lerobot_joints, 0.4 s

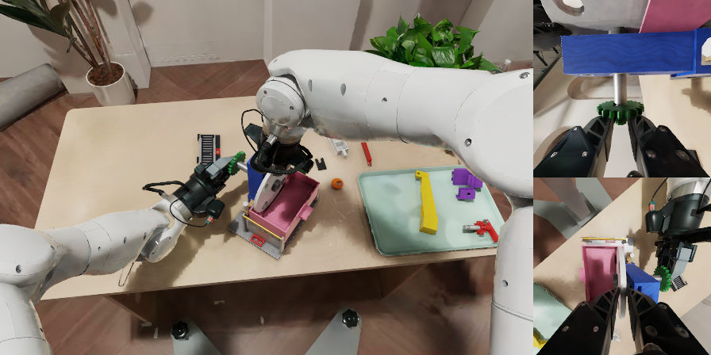R joints 30 -81 -47 -76 38 -9 54, 495 -18 202, 8 10 -99, 59 80 13, 9. L joints 16 -55 42 -69 2 -4 54, 568 80 129, 72 -70 0, 1 1 -100, 16. Camera 83 16 816, 53 -2 -85, -5 -100 0
{"right_j1.pos": 29.7, "right_j2.pos": -80.7, "right_j3.pos": -47.4, "right_j4.pos": -76.4, "right_j5.pos": 37.9, "right_j6.pos": -8.7, "right_j7.pos": 54.3, "right_grip.pos": 11, "left_j1.pos": 16.2, "left_j2.pos": -54.6, "left_j3.pos": 42.0, "left_j4.pos": -69.4, "left_j5.pos": 2.1, "left_j6.pos": -3.7, "left_j7.pos": 54.1, "left_grip.pos": 19}

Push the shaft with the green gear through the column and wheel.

{"right_j1.pos": 29.7, "right_j2.pos": -80.7, "right_j3.pos": -47.4, "right_j4.pos": -76.4, "right_j5.pos": 37.9, "right_j6.pos": -8.7, "right_j7.pos": 54.3, "right_grip.pos": 0, "left_j1.pos": 16.0, "left_j2.pos": -54.6, "left_j3.pos": 42.0, "left_j4.pos": -70.3, "left_j5.pos": 2.3, "left_j6.pos": -3.0, "left_j7.pos": 53.8, "left_grip.pos": 0}
